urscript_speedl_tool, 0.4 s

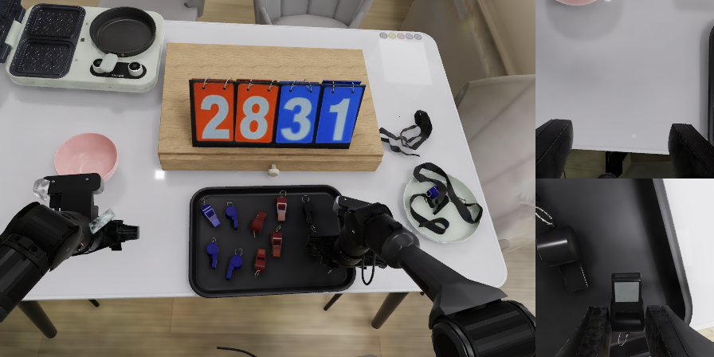R 219 823 262, 1 100 4, 97 0 -23, 21. L -219 671 248, -3 92 39, 100 1 5, 59. Camera 869, 8 88 47, 100 -10 0

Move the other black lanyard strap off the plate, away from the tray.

speedl(in_tool([-0.002, 0.001, -0.009, -0.01, 0.00, 0.00]), a=5) # right
rq_move(146) # right
speedl(in_tool([0.000, 0.000, 0.000, 0.00, 0.00, 0.00]), a=5) # left
rq_move(73) # left
